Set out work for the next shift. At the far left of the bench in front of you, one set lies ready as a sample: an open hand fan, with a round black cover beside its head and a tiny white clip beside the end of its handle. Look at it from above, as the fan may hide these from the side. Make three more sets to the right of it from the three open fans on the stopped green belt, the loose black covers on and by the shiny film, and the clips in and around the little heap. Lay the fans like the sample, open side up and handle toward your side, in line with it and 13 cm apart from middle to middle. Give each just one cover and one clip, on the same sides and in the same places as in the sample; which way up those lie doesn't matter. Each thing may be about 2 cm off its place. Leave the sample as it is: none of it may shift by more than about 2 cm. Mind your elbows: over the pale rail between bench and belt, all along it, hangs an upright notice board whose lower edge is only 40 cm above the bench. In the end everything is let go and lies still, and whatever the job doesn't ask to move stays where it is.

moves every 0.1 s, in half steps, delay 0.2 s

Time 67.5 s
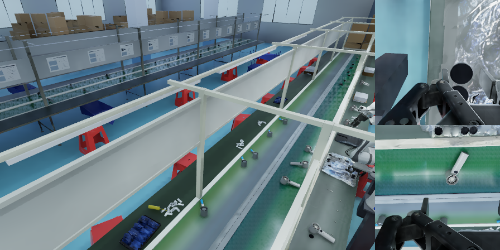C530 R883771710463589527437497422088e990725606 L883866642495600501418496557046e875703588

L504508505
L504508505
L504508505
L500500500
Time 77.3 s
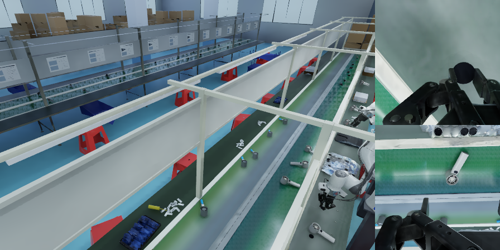C530 R883771710463589527437497422088e990725606 L756853541495600502533504406029e839707561

L432526411501456494490
L435528411502458493490
L441528416502462493490
L451528429501468494490
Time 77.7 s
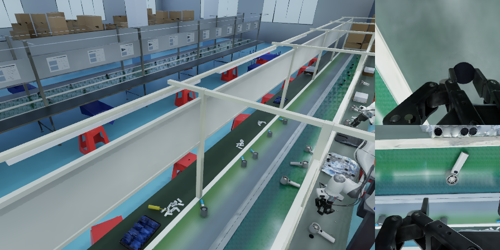C530 R883771710463589527437497422088e990725606 L747854530495600503552505415029e832712561

L462538444501476494490
L473544455500480493490
L479548463500484493490
L483546468501486494490
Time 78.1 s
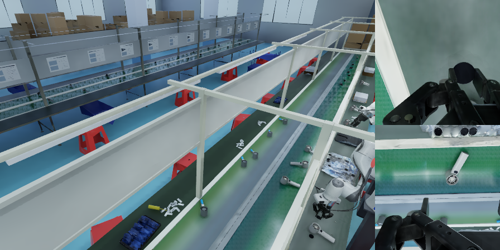C530 R883771710463589527437497422088e990725606 L740855523494600503563506423029e826716559

L487542470501488494490
L491532474501492494490
L494532479501494494490
L497532482502496496490
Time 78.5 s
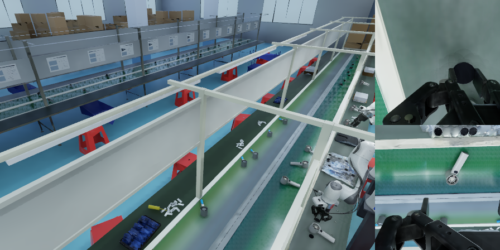C530 R883771710463589527437497422088e990725606 L738859520495600502568505427029e821719559

L499536486502496496490
L499538483502496496490
L499532483
L497528482
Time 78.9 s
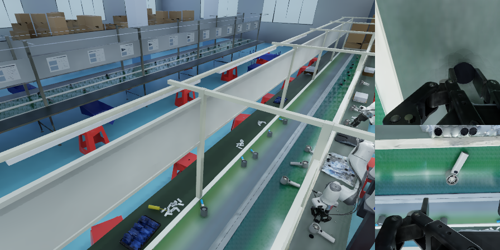C530 R883771710463589527437497422088e990725606 L737861520495600503569505427029e820721559

L497522482
L497520482
L498520481
L498520481
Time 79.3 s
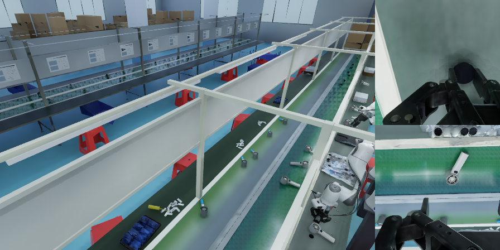C530 R883771710463589527437497422088e990725606 L737863520496600503569505428029e819722559

L499518483
L497512487
L498506494
hold
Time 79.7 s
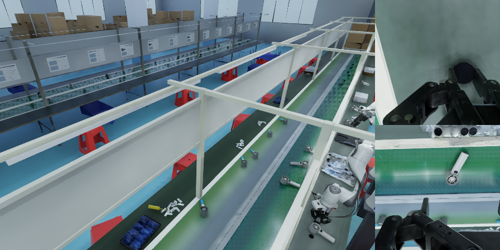C530 R883771710463589527437497422088e990725606 L737865518496600503570505429029e818723558

hold
L501496502
L503496500
L504496499
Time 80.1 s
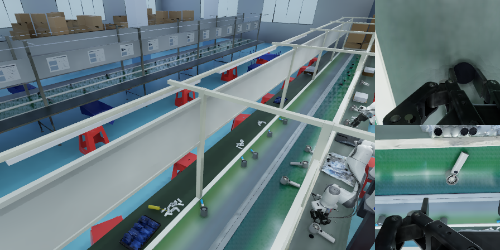C530 R883771710463589527437497422088e990725606 L737866517496600503570505429029e817724558

L506498501
L506498501
L506498501
L506498501
L506498501
L506498501
L504498502
L504498502
L504498502
L503496500
L503496500
L503496500500500500514
L503496500500500500513
L503496500500500500513
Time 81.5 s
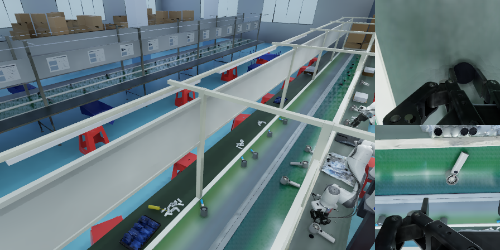C530 R883771710463589527437497422088e990725606 L737866517497600503569504428029e817724558

L503496500500500500505
L503476500
L501458502
L517450522499506498500
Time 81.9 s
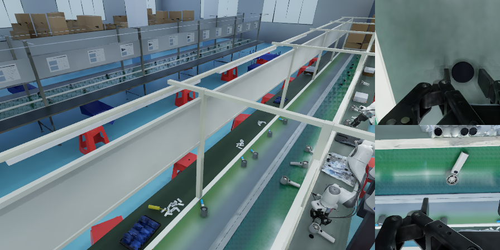C530 R883771710463589527437497422088e990725606 L737865517497600503569505428042e817724557

L533452543497510500500
L550466565497514500500
L561478577497518500500
L564486577496518501500
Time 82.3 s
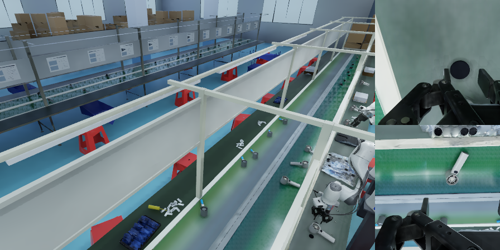C530 R883771710463589527437497422088e990725606 L739859520498600503565504424042e822719559

L563488573494520502500
L559488568492520503500
L557486568494520505500
L554486567494518505500
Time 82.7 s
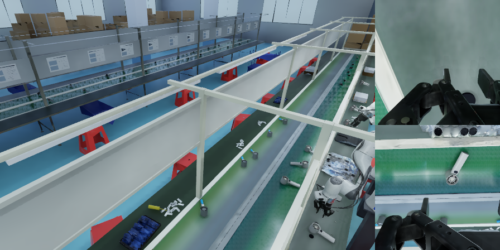C530 R883771710463589527437497422088e990725606 L749857532501600503556502417042e829713561

L554484567495518506500
L552484568495518506500
L552484568495518506500
L551484570495518506500
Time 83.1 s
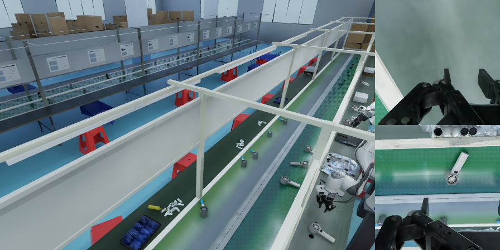C530 R883771710463589527437497422088e990725606 L758856541503600501546500411042e836709563

L548484569496518508500
L548484569498518507500
L548484569498518507500
L546482570498518507500
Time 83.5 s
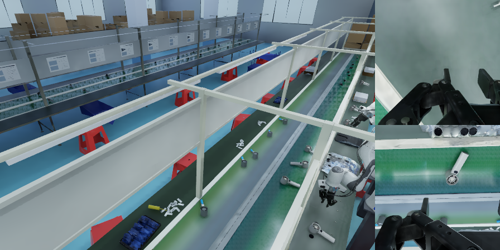C530 R883771710463589527437497422088e990725606 L769855553505600499533497406042e845705563

L545482572498516507500
L543482576499516508500
L544484577500518507500
L543484580500518507500
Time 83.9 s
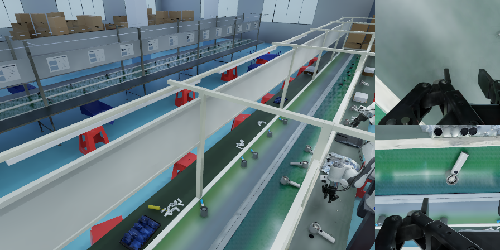C530 R883771710463589527437497422088e990725606 L779853563506600496521495402042e852702562

L543484580500518507500
L543484580502518506500
L543484580501518504500
L545482579501518504500
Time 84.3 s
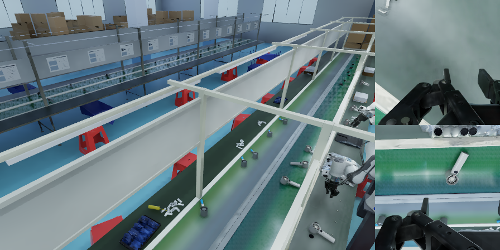C530 R883771710463589527437497422088e990725606 L788852574506600495509494401042e859700561

L546482580500518503500
L549482581501516502500
L551482580500516500500
L551482580500518500500
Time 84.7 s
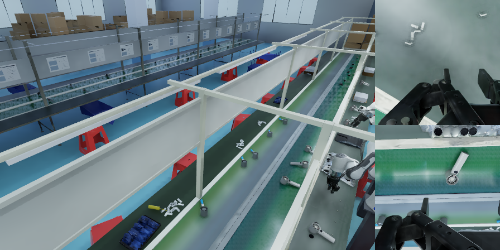C530 R883771710463589527437497422088e990725606 L796851585505600494497494400042e864699560

L551482580500518500500
L552482581500518500500
L552482581502516499500
L552482584502516499500
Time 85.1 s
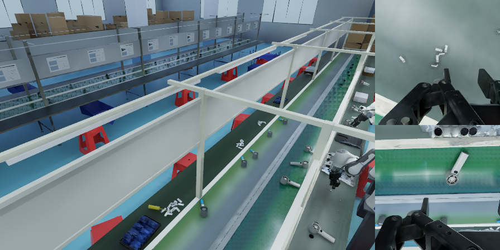C530 R883771710463589527437497422088e990725606 L805850596506600492484493402042e868698560

L554482587502516496500
L557484588502516496500
L557484588502516496500
L557484588502516496500
